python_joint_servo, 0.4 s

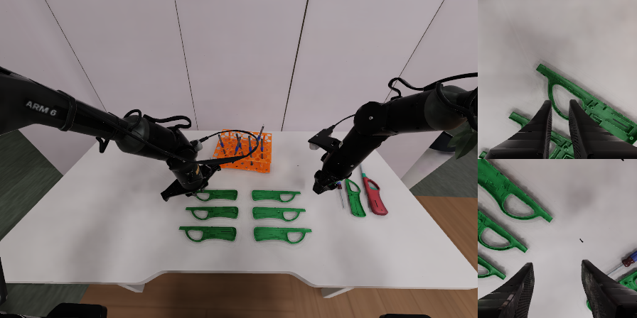R joints 10 100 -58 5 44 -33, 321 -227 91, 9 9 -99, 68 -74 -1, 46. L joints -34 112 -58 20 30 -86, 324 130 44, 24 1 -97, 57 -81 13, 14. Camera 22 2 479, 71 1 -70, 2 -100 1
right.servo_j([0.167, 1.750, -1.006, 0.085, 0.761, -0.577])
right.gripper.move(0.046)
left.servo_j([-0.595, 1.949, -1.017, 0.357, 0.524, -1.495])
left.gripper.move(0.014)

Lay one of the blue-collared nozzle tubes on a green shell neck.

left.servo_j([-0.542, 1.845, -0.751, 0.644, -0.047, -1.336])
left.gripper.move(0.022)
